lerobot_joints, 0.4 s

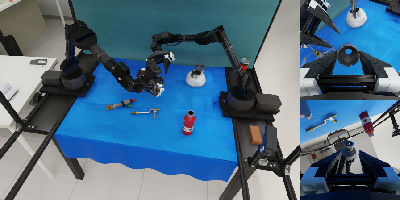R joints -23 37 -22 46 113 79, 30 -40 160, -83 -25 -50, 6 -93 37, 42. L joints -28 29 0 70 74 -98, -49 -38 166, 77 -49 -42, -62 -74 -27, 49. Camera -819 -128 792, 70 13 -70, 17 -99 -1
{"right_j1.pos": -23.2, "right_j2.pos": 37.0, "right_j3.pos": -22.3, "right_j4.pos": 46.1, "right_j5.pos": 113.0, "right_j6.pos": 79.0, "right_grip.pos": 75, "left_j1.pos": -27.7, "left_j2.pos": 28.7, "left_j3.pos": 0.5, "left_j4.pos": 70.1, "left_j5.pos": 73.6, "left_j6.pos": -97.7, "left_grip.pos": 89}

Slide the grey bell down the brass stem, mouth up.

{"right_j1.pos": -19.7, "right_j2.pos": 27.4, "right_j3.pos": -15.9, "right_j4.pos": 34.9, "right_j5.pos": 108.5, "right_j6.pos": 64.5, "right_grip.pos": 76, "left_j1.pos": -27.7, "left_j2.pos": 28.7, "left_j3.pos": 0.5, "left_j4.pos": 70.1, "left_j5.pos": 73.6, "left_j6.pos": -97.7, "left_grip.pos": 14}
